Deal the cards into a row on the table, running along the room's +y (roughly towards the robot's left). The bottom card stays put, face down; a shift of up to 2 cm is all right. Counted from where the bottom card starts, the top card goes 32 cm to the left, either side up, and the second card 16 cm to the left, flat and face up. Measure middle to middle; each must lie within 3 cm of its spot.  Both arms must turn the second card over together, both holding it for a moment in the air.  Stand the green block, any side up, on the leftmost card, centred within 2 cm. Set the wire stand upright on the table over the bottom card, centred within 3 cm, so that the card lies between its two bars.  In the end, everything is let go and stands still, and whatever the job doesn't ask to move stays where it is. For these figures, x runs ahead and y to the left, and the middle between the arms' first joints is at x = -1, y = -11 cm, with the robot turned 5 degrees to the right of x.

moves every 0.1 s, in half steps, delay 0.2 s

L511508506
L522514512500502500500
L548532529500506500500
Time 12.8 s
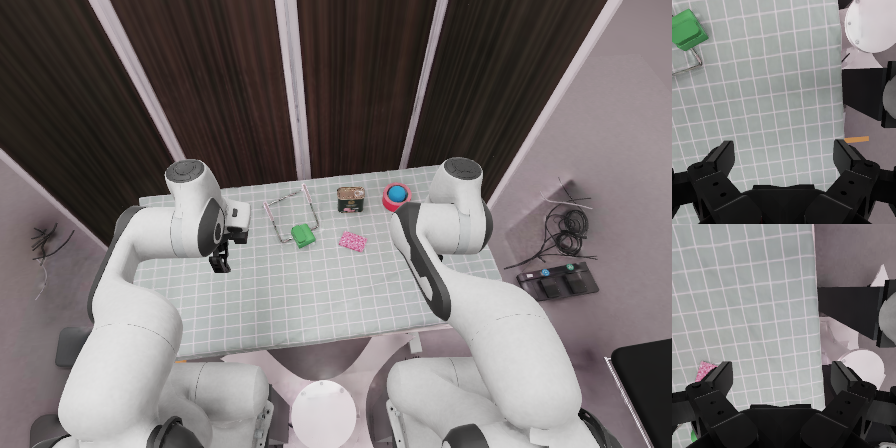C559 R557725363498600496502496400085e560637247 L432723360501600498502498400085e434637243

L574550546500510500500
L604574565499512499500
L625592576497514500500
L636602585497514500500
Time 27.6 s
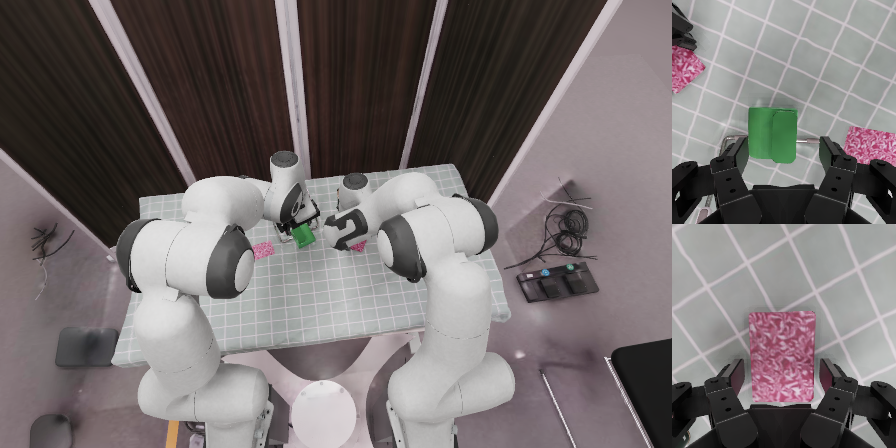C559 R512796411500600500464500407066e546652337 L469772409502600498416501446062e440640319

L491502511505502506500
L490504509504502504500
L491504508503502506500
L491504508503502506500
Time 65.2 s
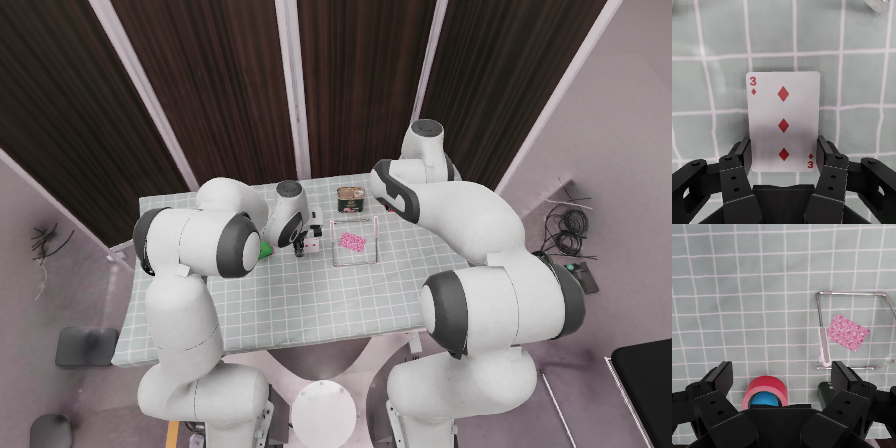C559 R549740408500600502401500488085e558631297 L468795404501600499512499401052e440648330

R508494482 L502506511
R508494485 L502506511
R506494489 L501506510
R505496493 L501506507
L500504503
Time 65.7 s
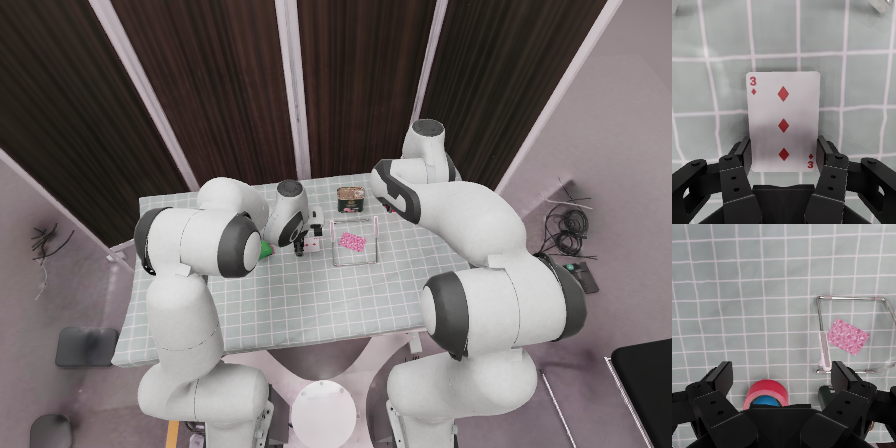C559 R550740407500600500401500488085e558631297 L468795405500600500512500401052e440649331

hold
hold
hold
hold
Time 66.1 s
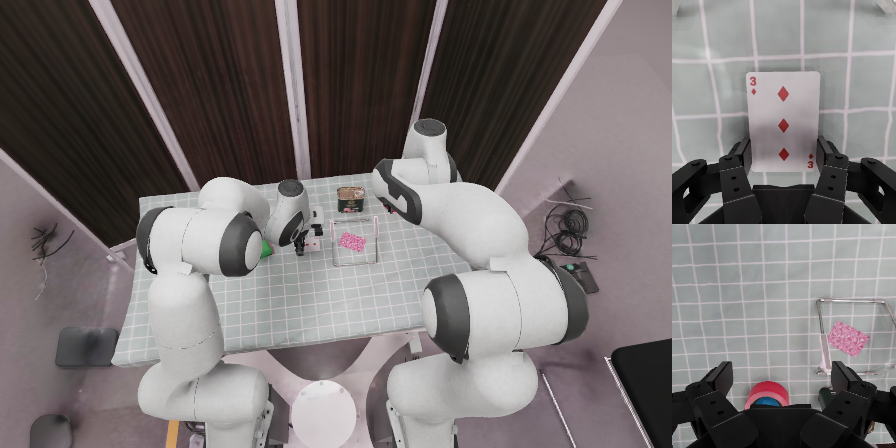C559 R551739406500600500401500488085e558630296 L469796405500600500512500401052e440649331

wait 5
L500500500500500500518
L500500500500500500518
L500500500500500500518
L500500500500500500509
hold
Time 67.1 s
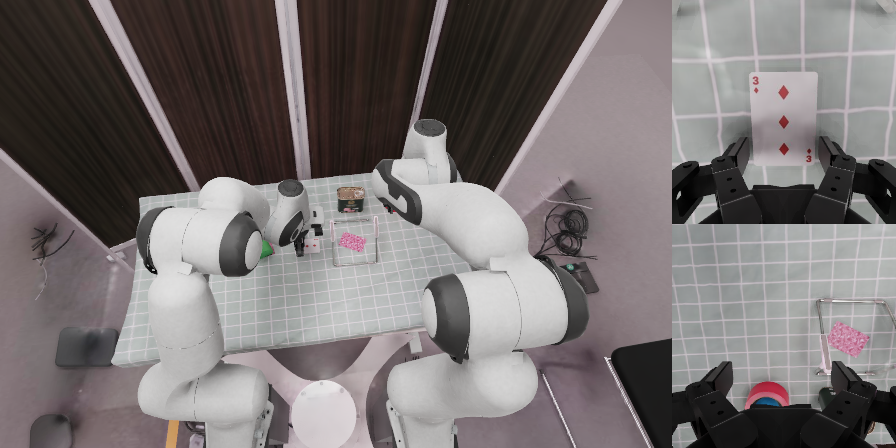C559 R551740406500600499401500488085e558630296 L469796405500600500512500401065e440649331

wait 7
L500486500
L500472500
L499438499
L499406496
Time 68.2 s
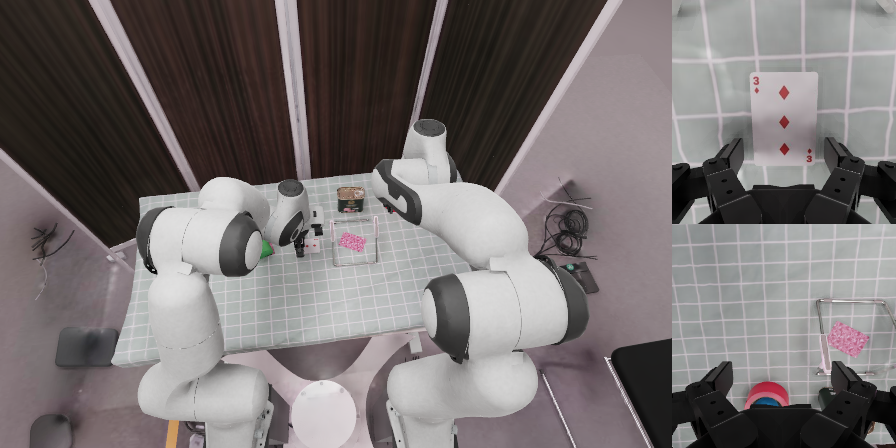C559 R551740406500600499401500488085e558630296 L469795406500600500512500401070e440649331

L495364488
L495334483
L470324467496500498515
L446326452496502498515
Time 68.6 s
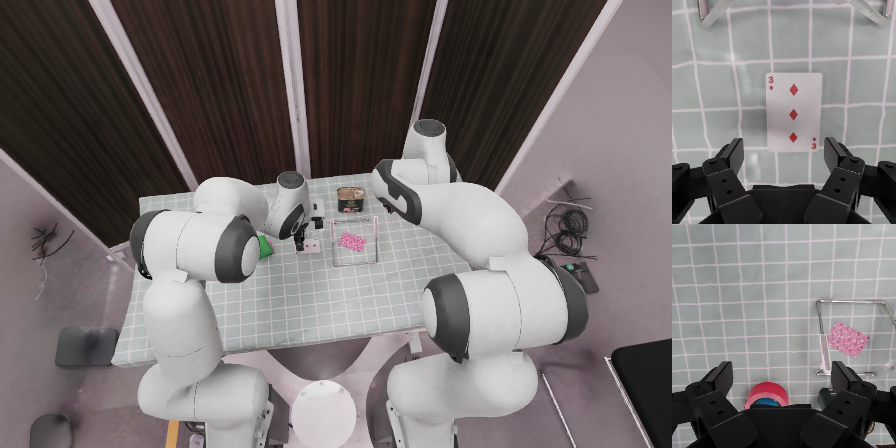C559 R551740406500600499401500488085e558630296 L469785408499600502512502401070e440645325

L411350432494502497513
L388376415496502496500
L383404409496502496500
L387422408496504496500
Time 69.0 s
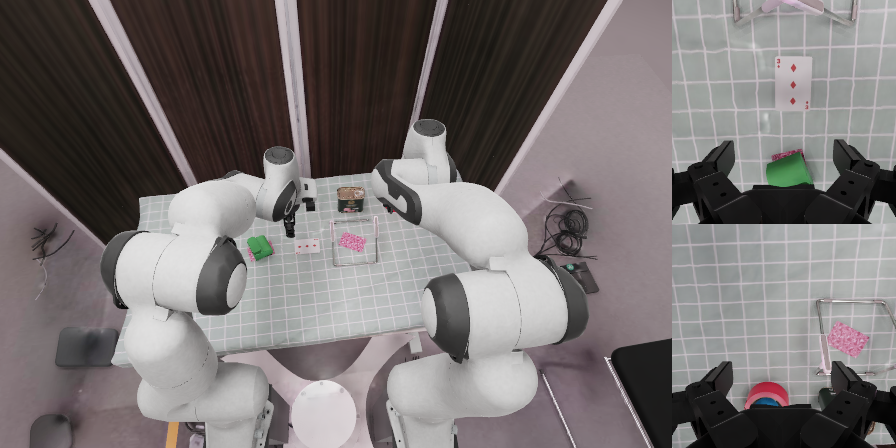C559 R551740406500600499401500488085e558630296 L461761407498600502513502401085e438636309

L408440416496504496500
L429450424496504496500
L454464437496504496500
L473476446496504496500
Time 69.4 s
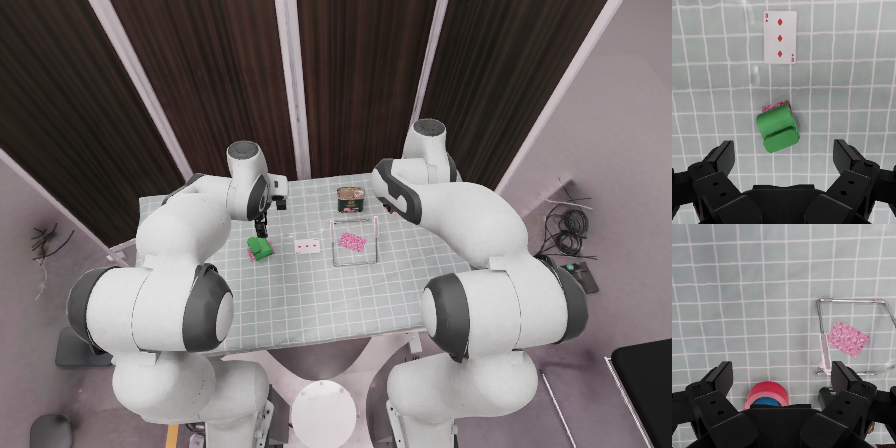C559 R551740406500600499401500488085e558630296 L444749399498600502513502401085e437631294

L489486458496504496500
L500494465496502493500
L504498469496502493500
L503498470496502493500
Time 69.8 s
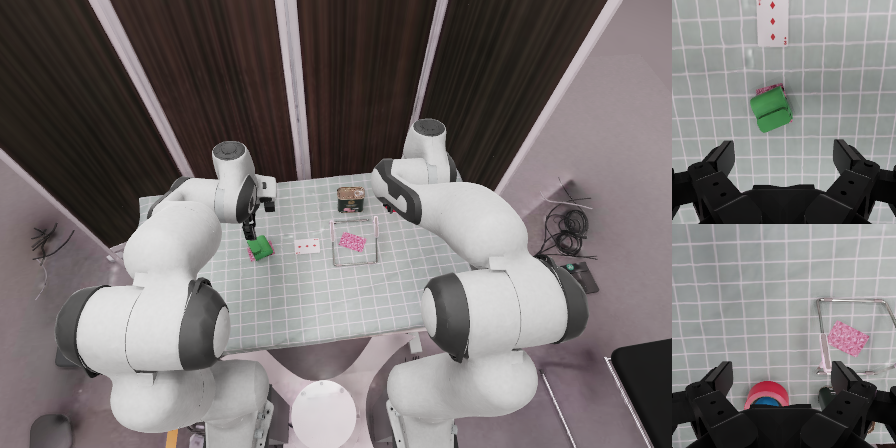C559 R551740406500600500401500488085e558630296 L438746395497600502513502401085e437630288

L503498470495504494500
L503498473496504496500
L503496473496502496500
L503496473497502494500
L503496473497502494500
L503496473497502494500
L503498473497502494500
L503498473497502494500
L501498475496502496500
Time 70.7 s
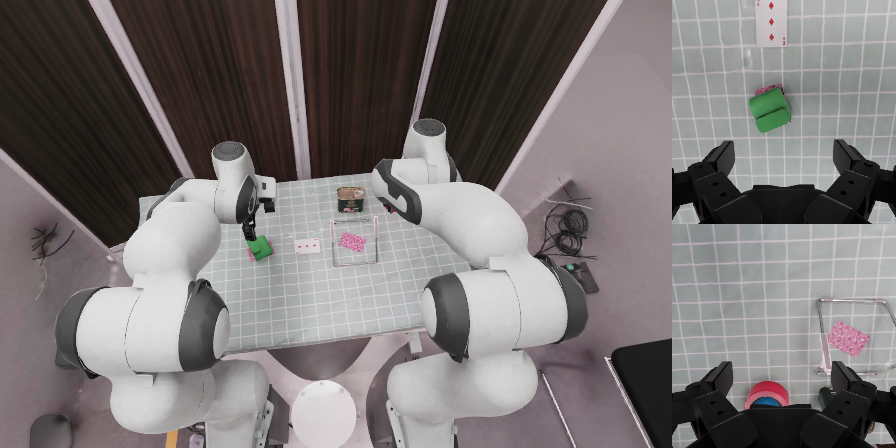C559 R551740406500600500401500488085e558630296 L438746395498600502513502401085e437630287

L502496479
L502496482
L504498483
L504498483
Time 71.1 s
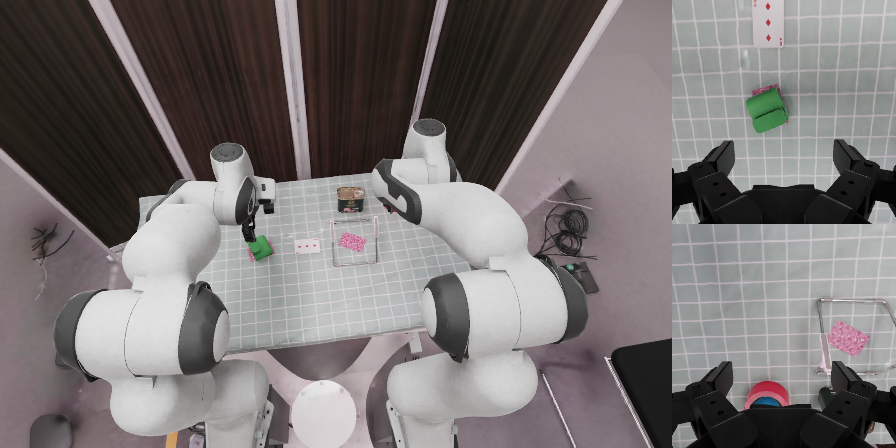C559 R551740406500600500401500488085e558630296 L438746394498600501513501401085e437630286

L504498483
L504498483
L504498483
L501498486
L501498489
L502498493
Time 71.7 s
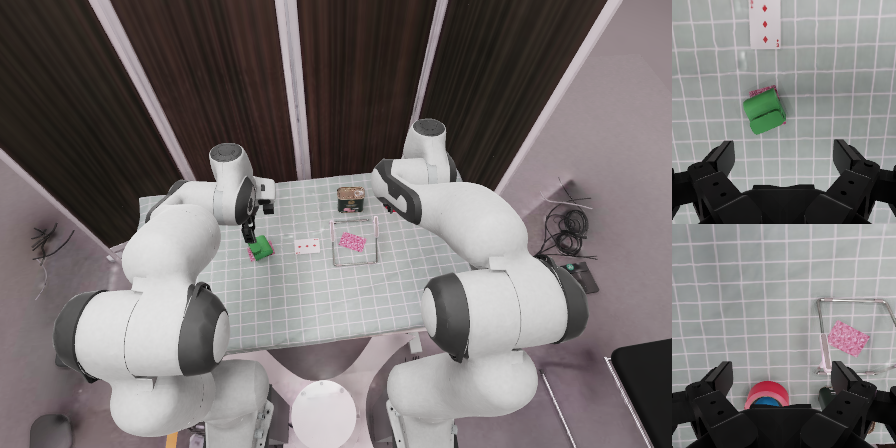C559 R551740406500600500401500488085e558630296 L439746393500600500513500401085e437630286

L502498496
hold
hold
hold
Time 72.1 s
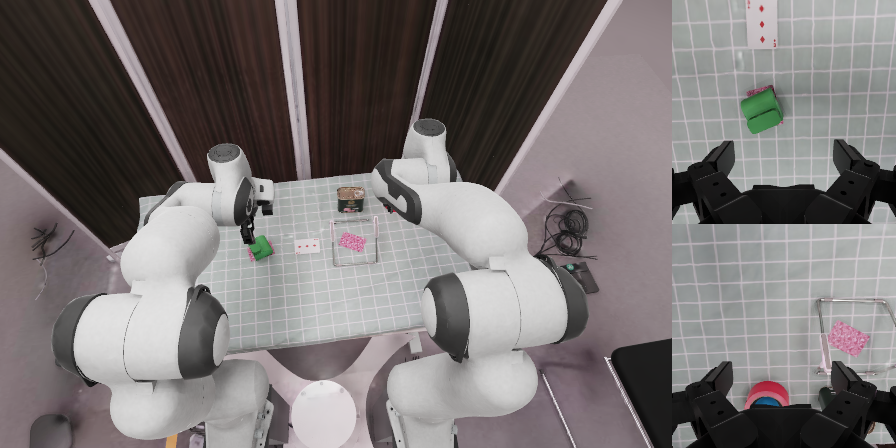C559 R551740406500600500401500488085e558630296 L438745392500600500512500401085e437630285

hold
hold
hold
hold
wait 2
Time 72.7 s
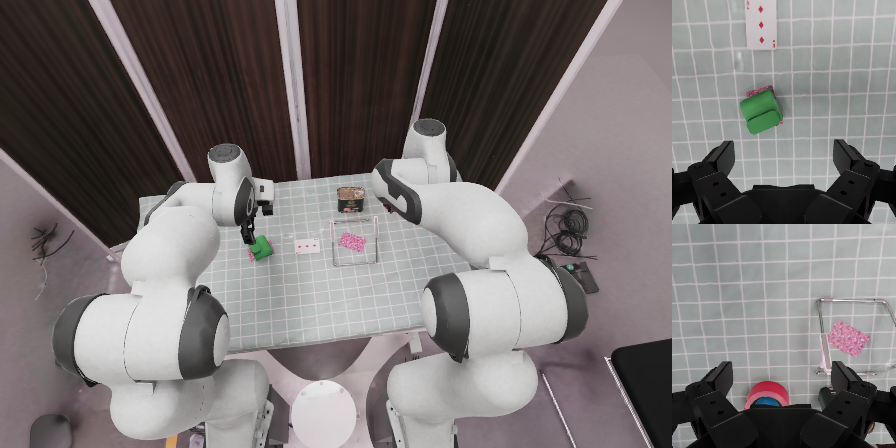C559 R551740406500600500401500488085e558630296 L439745392500600500512500401085e437630285

hold
hold
hold
hold
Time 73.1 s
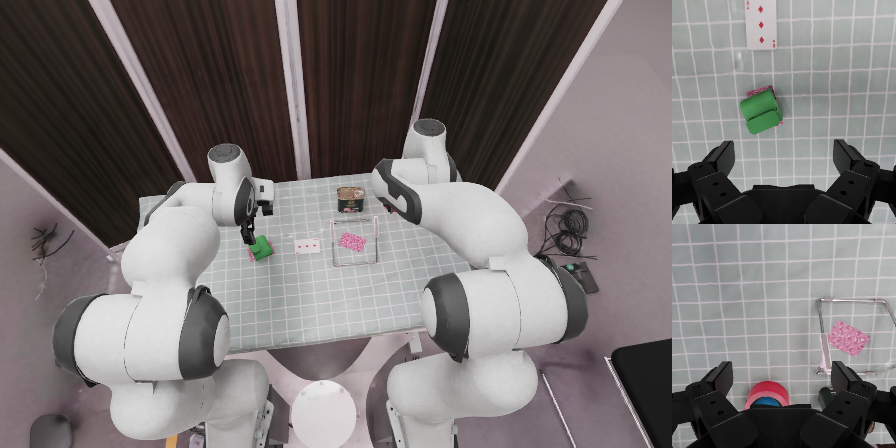C559 R551740406500600500401500488085e558630296 L438745392500600500512500401085e437630285

hold
hold
hold
hold
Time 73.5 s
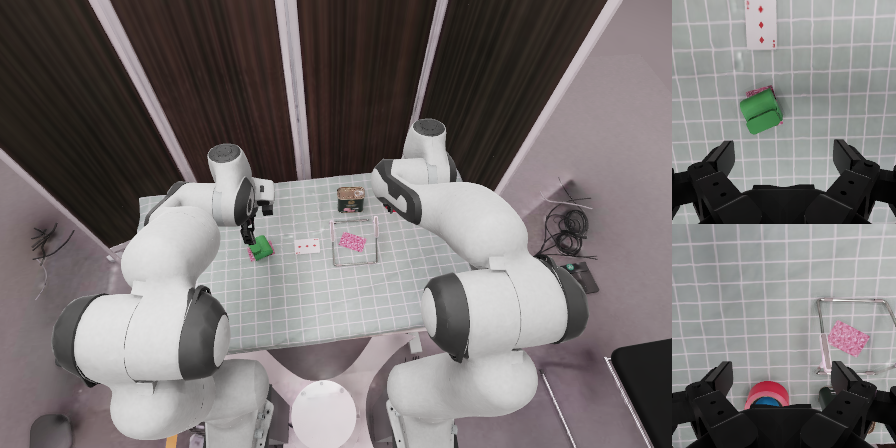C559 R551740406500600500401500488085e558630296 L438745392500600500512500401085e437630285

done
